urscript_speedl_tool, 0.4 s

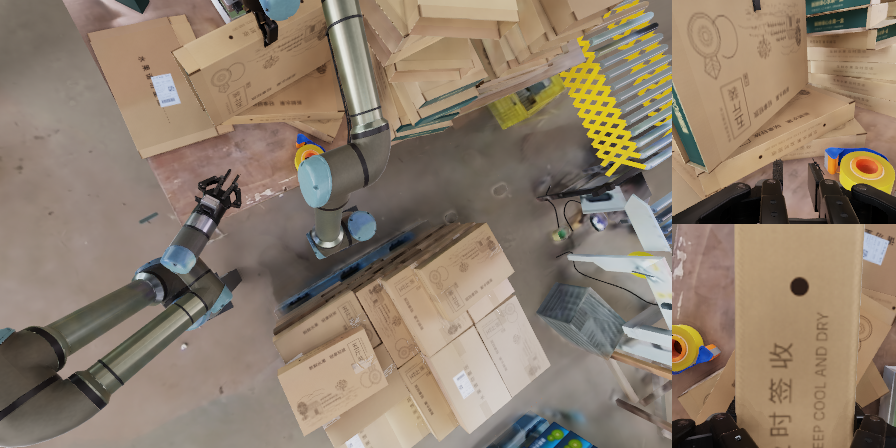R -55 767 600, -1 100 4, -60 -4 80, 74. L -138 906 211, 36 40 84, 90 10 -43, 23. Camera 1509, 21 97 7, 98 -21 0

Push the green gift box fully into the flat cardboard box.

speedl(in_tool([0.004, -0.059, 0.011, 0.06, 0.03, -0.86]), a=5) # right
rq_move(109) # right
speedl(in_tool([-0.010, -0.052, 0.069, 0.10, 0.48, -0.21]), a=5) # left
rq_move(255) # left
